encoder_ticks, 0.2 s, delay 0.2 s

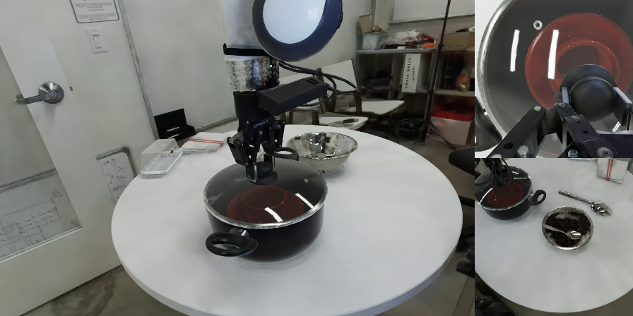R joints 10 30 7 -121 -8 151 27, 550 174 145, 0 1 -100, 7 100 1, 45. Camera 234 529 400, 66 -62 -42, -72 -69 -12
2161,2387,2126,668,1952,3766,2358,45

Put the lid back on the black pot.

2162,2387,2125,668,1952,3766,2358,75
